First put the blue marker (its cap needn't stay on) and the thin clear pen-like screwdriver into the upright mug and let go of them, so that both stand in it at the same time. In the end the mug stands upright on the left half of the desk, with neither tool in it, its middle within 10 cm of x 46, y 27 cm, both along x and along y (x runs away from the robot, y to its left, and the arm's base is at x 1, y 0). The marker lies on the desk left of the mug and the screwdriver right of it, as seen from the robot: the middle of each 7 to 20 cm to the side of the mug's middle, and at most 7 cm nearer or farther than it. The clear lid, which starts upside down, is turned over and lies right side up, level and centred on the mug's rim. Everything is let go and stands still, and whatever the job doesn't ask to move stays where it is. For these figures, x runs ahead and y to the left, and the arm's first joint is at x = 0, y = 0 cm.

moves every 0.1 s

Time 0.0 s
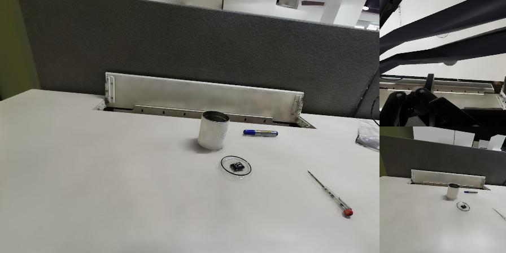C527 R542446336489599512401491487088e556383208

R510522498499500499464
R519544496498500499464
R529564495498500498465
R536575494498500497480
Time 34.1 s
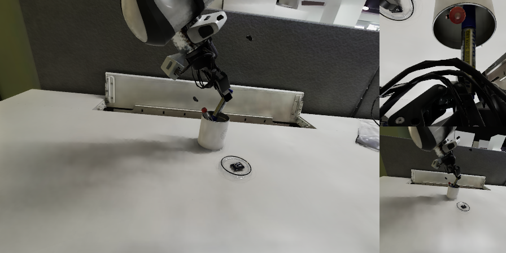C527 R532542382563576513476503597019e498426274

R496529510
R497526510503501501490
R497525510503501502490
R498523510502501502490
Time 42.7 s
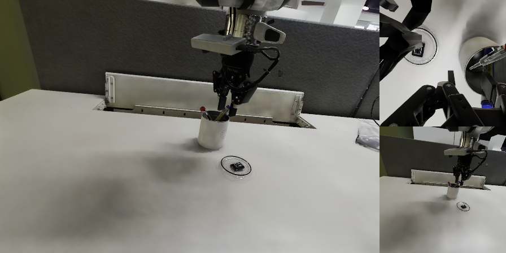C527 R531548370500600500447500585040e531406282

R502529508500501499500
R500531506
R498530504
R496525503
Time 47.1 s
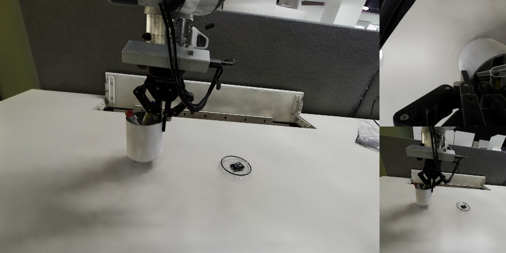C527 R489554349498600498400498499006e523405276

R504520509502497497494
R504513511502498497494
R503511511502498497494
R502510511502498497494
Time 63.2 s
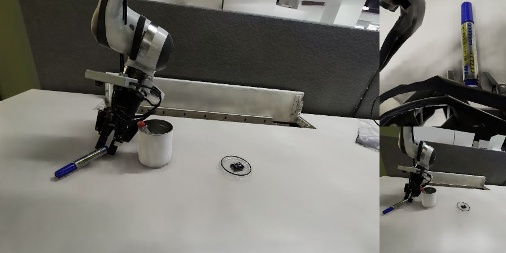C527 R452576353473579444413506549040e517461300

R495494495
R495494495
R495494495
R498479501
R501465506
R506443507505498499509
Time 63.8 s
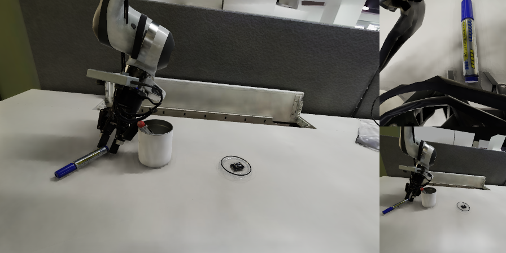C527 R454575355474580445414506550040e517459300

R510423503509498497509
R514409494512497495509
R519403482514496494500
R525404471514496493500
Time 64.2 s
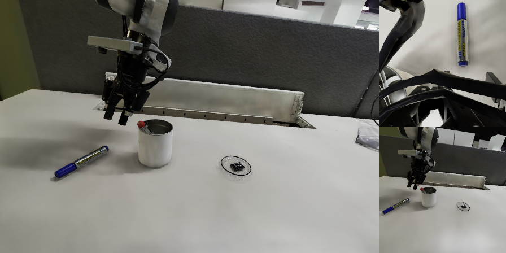C527 R458555362478587456413503550049e518439296

R530409463515496493500
R536417458515497493500
R541423455515497494500
R544451452514497495500
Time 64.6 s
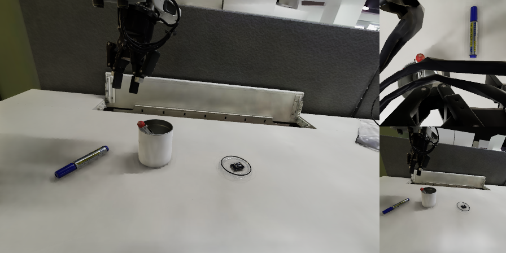C527 R467534358487595472412502548049e520413283

R544477450513497495500
R536504454511498496500
R526521460510498496500
R516525469508498497500
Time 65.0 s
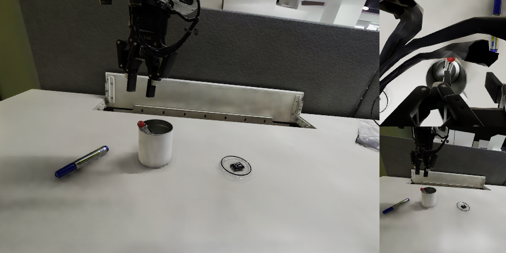C527 R477536350492598484412501548049e523402273

R509523476507498497500
R504514482505498498500
R502508486504498499500
R501501489
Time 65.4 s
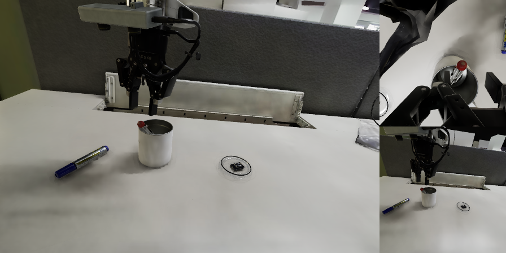C527 R479543347495599490412500547049e522402272

R501496491
R501493491
R500492491
R500492491
R500492490
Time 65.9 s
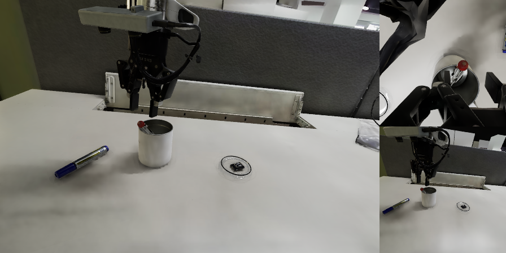C527 R479544347495599490412500547049e521402272

R500493490
R500493491
R501493494
R501494497
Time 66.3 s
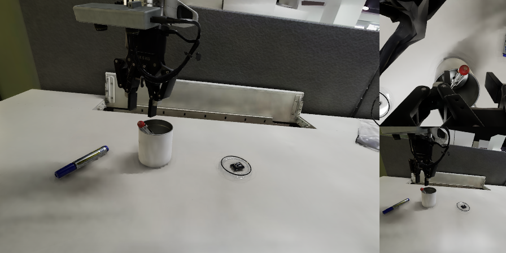C527 R479543345495599490411500546049e521401270

R501497499
hold
hold
R499502501
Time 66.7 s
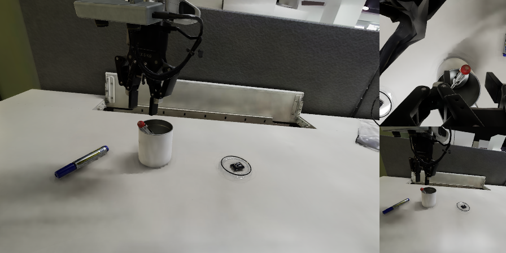C527 R479541344495599491411500546049e522400269

R499502501
R498502501
R498502501
R498502501
R498502501
R499502501
R498502501
R499502501
R498502501
R498502502
R498501502
R498500502
R498500502
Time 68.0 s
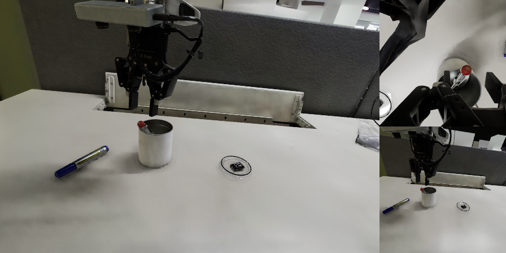C527 R479542344495599490411500545049e522400269

R498500502
hold
hold
hold
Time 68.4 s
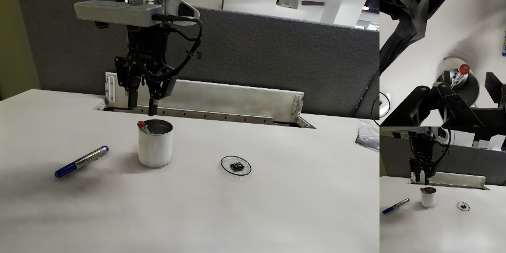C527 R479542345495599490411500546049e522401270

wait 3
R500503500500505500500
R500507501500510500500
R500512502500513499500
R500516503500514499500
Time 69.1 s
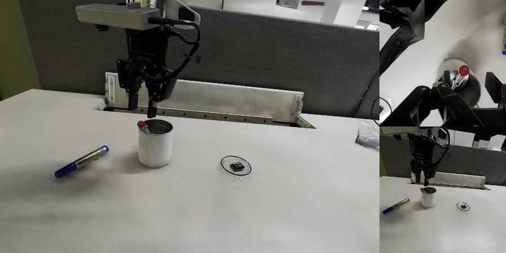C527 R479544345493599490415499552049e521402271

R500521502501510499500
R499525501501507499500
R498524500501504499500
R498520499501503499500
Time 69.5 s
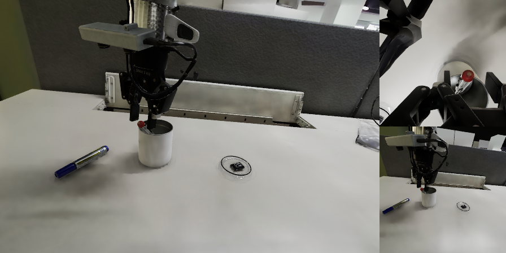C527 R479550345493599491417500556049e519405273

R498512501
R498505501
R499500502
R499498501
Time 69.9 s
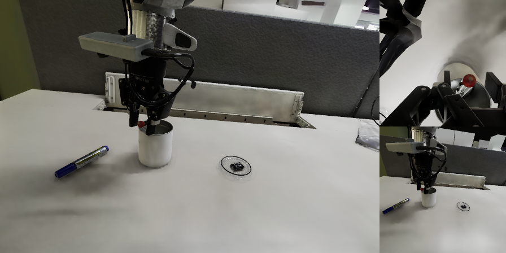C527 R479553345493599491417500556049e518406274

R499498501500502499460
R499498500500502499460
R500499500500502499460
R500499499500501499467
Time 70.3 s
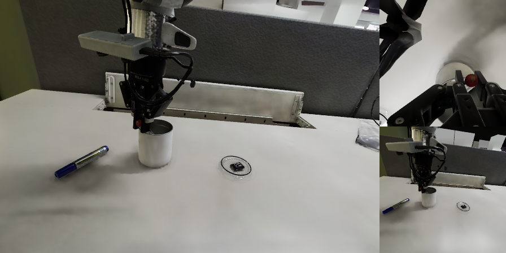C527 R478553345493599491418499558020e518406274

R501499499500501499480
R501499499500500499480
R501499499500500499480
hold
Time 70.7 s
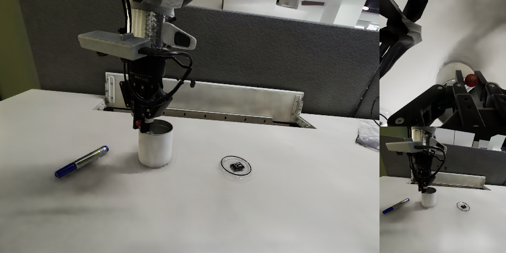C527 R478553345493599491419500559020e518406274

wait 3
R499490496
R497480493
R494466488
R493454485
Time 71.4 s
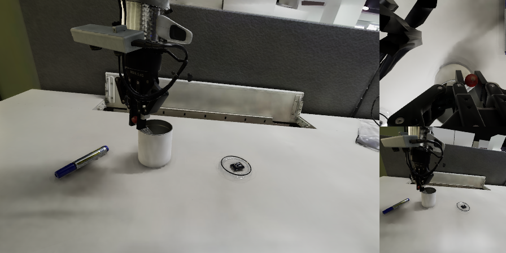C527 R476549344494599491419500559020e518404272

R496444483
R499439482
R505435485500498500490
R509434489501497500490
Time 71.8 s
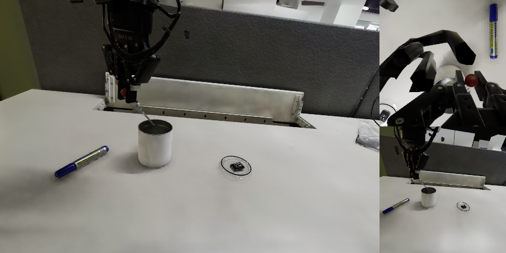C527 R472532341494599491418500558020e523397264

R517441495503489498490
R522449500505481497490
R527458503507475497490
R529465506507471497490
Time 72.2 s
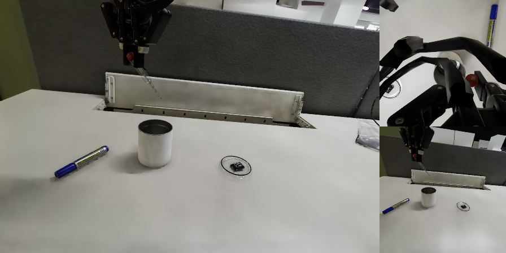C527 R476516343498600497410500543020e530391258

R532469508507469497490
R534471509507468498490
R537473511508468499490
R538474513508468500490
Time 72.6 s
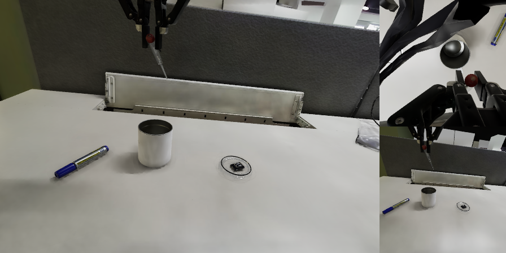C527 R485508348501600504401501514020e536387254

R540477515509468501490
R540479515510468502490
R540484516510468502490
R541487516510468503490
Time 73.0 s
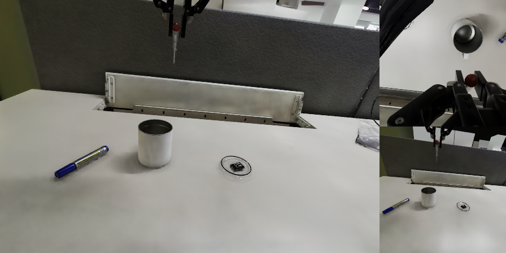C527 R495503354498599512402500482020e542385250

R541492516510468503490
R541495517510468504490
R538501516509469506490
R536505516508469507490
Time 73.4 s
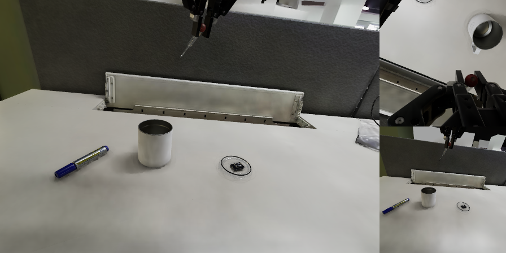C527 R507502360490598519412501452020e546384249

R534510516508470508490
R533514516508470508490
R532521518508470507490
R531527520509470507490
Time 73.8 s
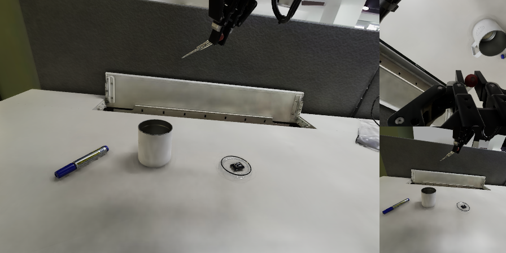C527 R516505364476595519432497427020e547384251

R529533521508471507490
R526536522508471507490
R520538522506471508490
R516539522505470509490
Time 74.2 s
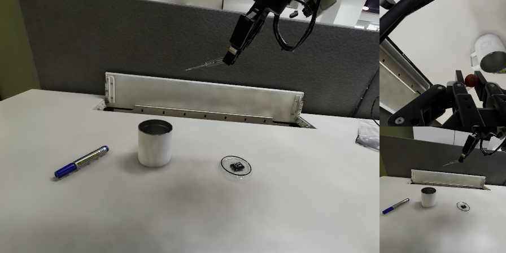C527 R524514366465592517454499411020e546387259

R513540522505470509490
R511541521505470510490
R509543520504471511490
R507543519503471512490
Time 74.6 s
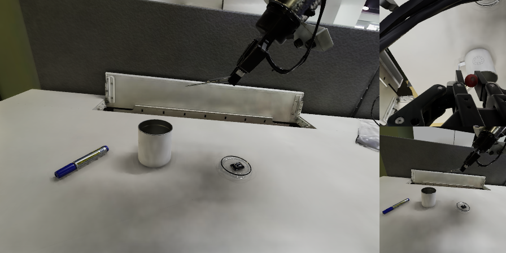C527 R529526368455589505484498401020e546394272

R506544519503471512490
R505545519502471513490
R504546518502471512490
R504547516501471512490
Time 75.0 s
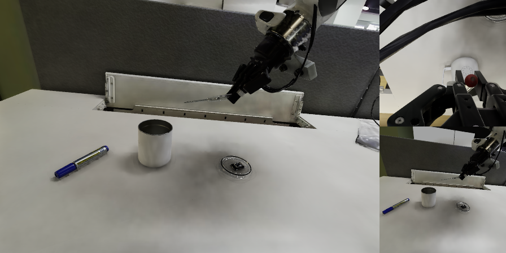C527 R531539370445583488518498402020e550407288

R505548514500470511490
R505548513499469510490
R505548513498469510490
R504548512498469510490
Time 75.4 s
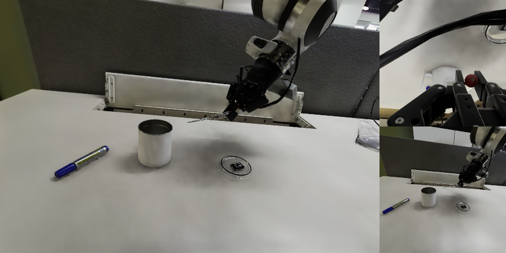C527 R532552370445577468547497412020e553424300

R503549512497469510490
R503549511497469510490
R502545512498477509490e520583522
R502541512500485507490e519570515
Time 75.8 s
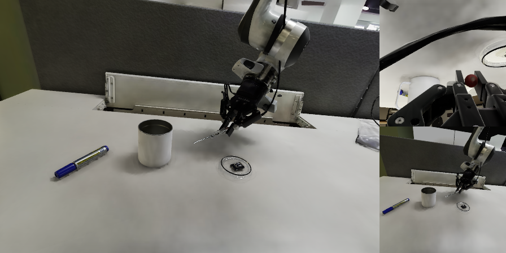C527 R532565370452571449569496428020e556444308

R502533511501492506490
R503525509502496505490
R503516507502498504490
R501510506502498504490
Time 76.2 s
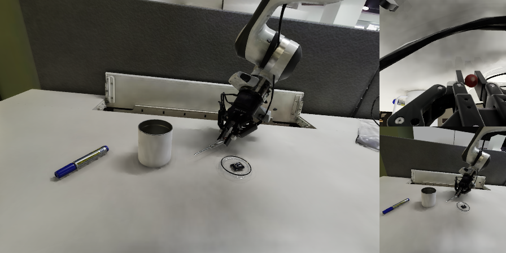C527 R533573372452571448572497430020e558455309

R499507504502498504490e513514501
R499506503502498504490e514512500
R499506504501499504490
R500507505501501503490
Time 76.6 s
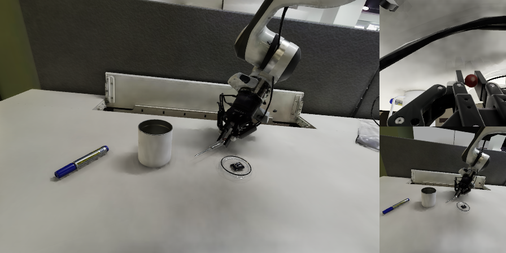C527 R533573371453570447573498432020e560456310

R500508506501501503490
R499507504
R498506504
R498504503
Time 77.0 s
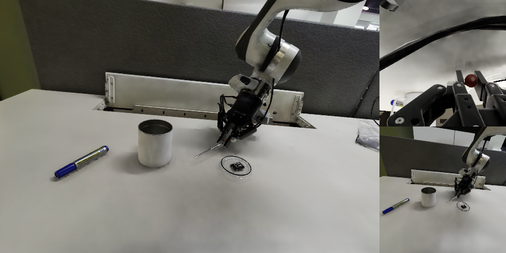C527 R533575372452570447573498432020e561457310

R499503503
R499503503
R499503503
R500503502
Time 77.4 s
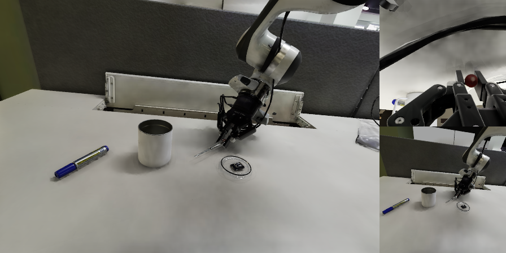C527 R533575373451570448573500431020e562459310

R500502501
hold
hold
R499498499
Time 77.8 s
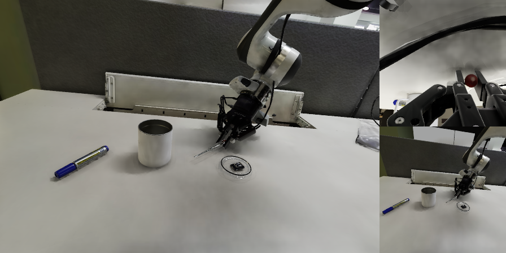C527 R533576373450569448572500431020e562460310

R500498499
hold
hold
hold
R500497499501499499520
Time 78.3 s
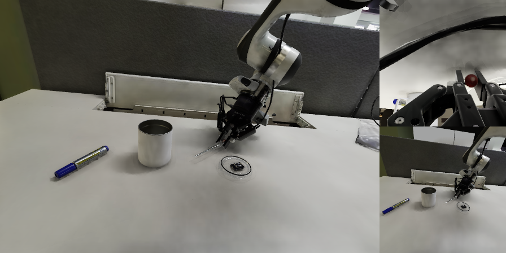C527 R533575373450569448573500431020e562460310

R500495499501499499520
R500495499501499500520
R500495499500500500514
R505481503
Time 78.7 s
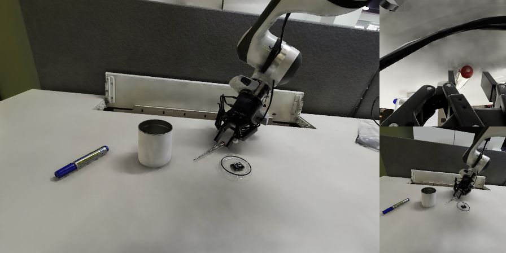C527 R533575373450569448573501431040e562459310

R509468508
R517454501499507500540
R524446492498515501540
R529457471497522502540e535419480
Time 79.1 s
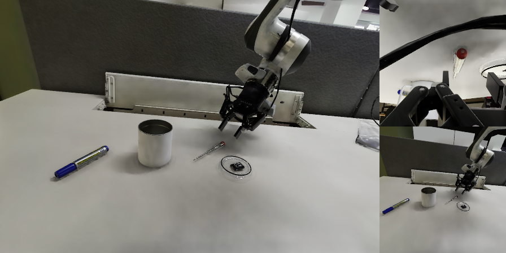C527 R537565375448569450570500429059e565452308

R530469453496527504535e541414473
R522489443496529506522
R514504438496529506508
R503515446497525505500
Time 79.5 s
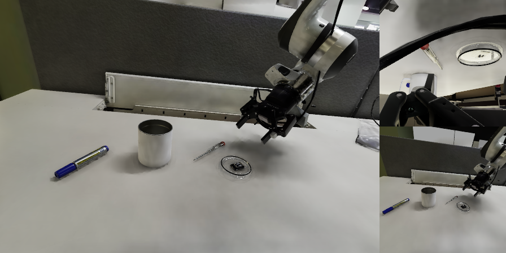C527 R547563363434565461551500414087e577436303

R495521456498522504500
R490520468499519503500e520483486
R490517478500516502500e521489488
R492510486501514501500
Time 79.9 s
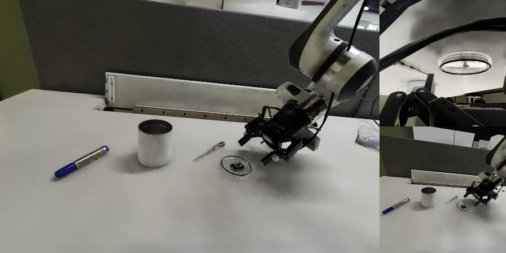C527 R545570353428562469539499408087e582433300

R496506491501512501500
R498502495501510501500
R498500497501508500500e508493494
R498499499501507500500
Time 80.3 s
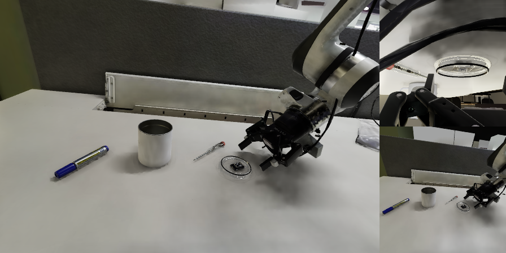C527 R545571351426561473534500406087e585433299

R498498499501506500500
R500499498500506500500
R501500497500505499500
R500499497500505499500
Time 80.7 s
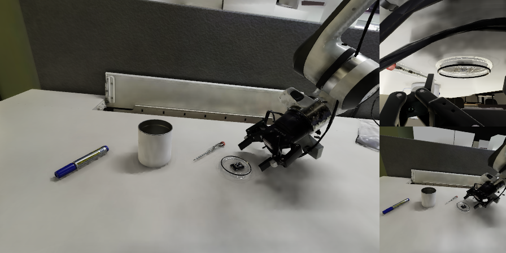C527 R545572351425561475532500405087e586433298

R500497498500503500500
R499496499
R500496501
R500497502
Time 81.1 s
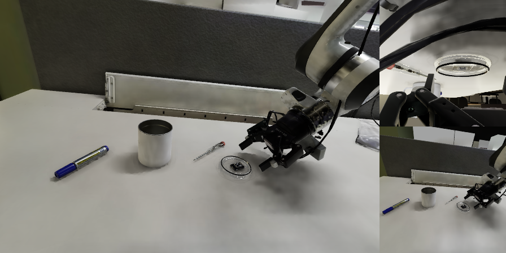C527 R545571351425561477529500404087e586432298

hold
hold
R500502500
R500502500
R500502500
R500502500
R500502500
R500502500
R500502500
R500502500
R500502500
R500502500
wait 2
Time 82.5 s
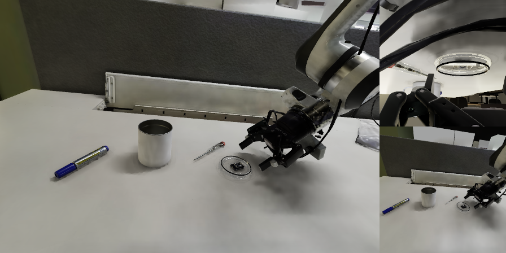C527 R545571351425561477530500405087e586432298

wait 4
R499506502
R498513502
R495517501500501500500
R493520501e509516503
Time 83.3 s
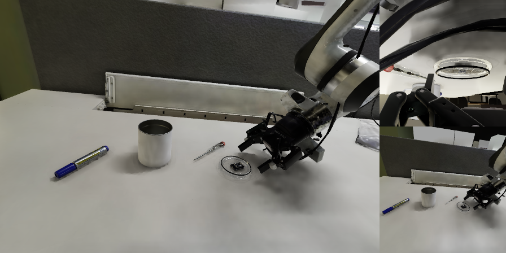C527 R544572350424561477530500404087e586433298

R493517502e510514501
R491511502
R492506501
R494503499
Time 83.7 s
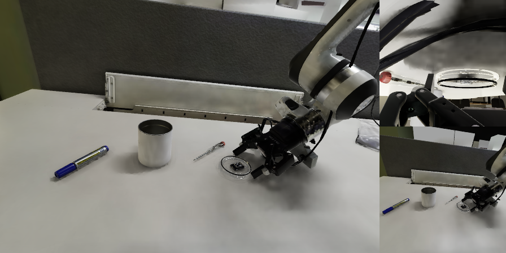C527 R541577351423560478528501404087e588437299

R494501498e512502495
R495501498e514502494
R495501496
R495501493
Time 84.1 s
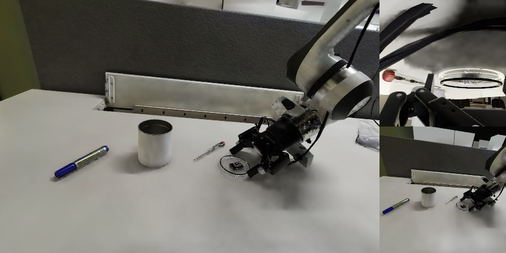C527 R539577352423560479528502404087e589437299

R496501492498499497500
R497501492498499497500
R499500493498499497500e510498494
R500500493498499497500e510498494
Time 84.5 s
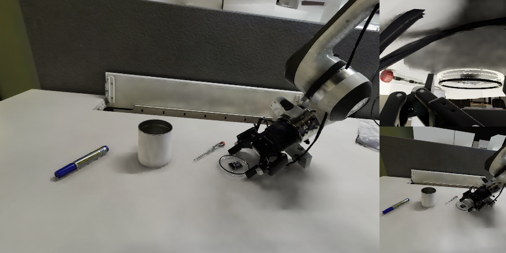C527 R538577351423560479528502404087e590438298

R501500493498499497500
R501500493
R501500494
R500499496
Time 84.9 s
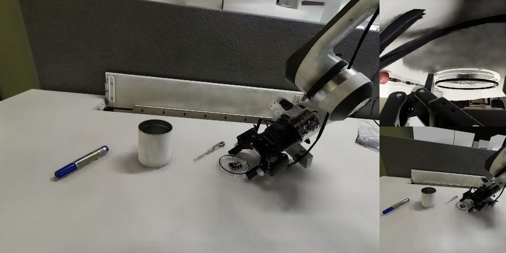C527 R538578350424561478529500404087e592438297

R500499498
hold
hold
hold
